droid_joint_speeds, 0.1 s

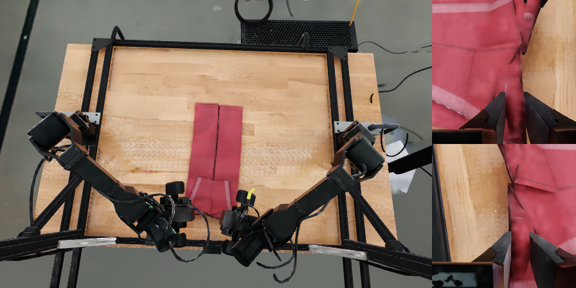R joints 43 128 93 -33 29 52, -278 -39 54, 13 58 -81, 97 -25 -3, 12. L joints -43 118 78 -24 -26 -43, -264 72 59, 5 -59 -81, -99 -11 1, 12. Camera -253 -2 913, 25 0 -97, 4 -100 1

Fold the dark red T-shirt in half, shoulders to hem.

[-0.04, -0.05, 0.20, -0.33, -0.06, -0.02, 1.00, 0.06, -0.14, 0.03, -0.18, 0.08, 0.13, 1.00]
